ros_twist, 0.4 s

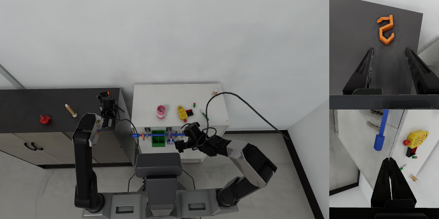R 281 -160 80, 57 14 -81, 78 23 59, 4. L 544 312 33, 83 26 -50, 29 -96 -2, 50. Camera -81 -7 958, 52 -3 -86, -4 -100 1

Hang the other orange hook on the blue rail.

right_twist: {linear: {x: 0.000, y: 0.000, z: 0.000}, angular: {x: 0.00, y: 0.00, z: 0.00}}
right_gripper: {position: 0.003}
left_twist: {linear: {x: 0.009, y: 0.001, z: -0.008}, angular: {x: -0.01, y: -0.02, z: 0.03}}
left_gripper: {position: 0.050}
